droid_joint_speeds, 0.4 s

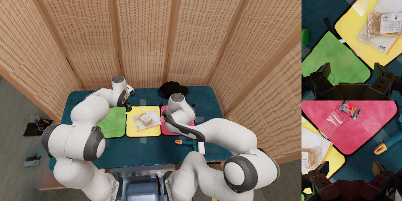R joints -124 34 128 -157 -35 129 32, 363 -207 186, 0 0 -100, -70 -71 0, 85. L joints -43 2 28 -133 -1 134 -15, 496 124 189, 0 1 -100, -69 -72 -1, 85. Camera -98 -36 1208, 54 -3 -84, -3 -100 2

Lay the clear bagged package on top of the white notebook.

done
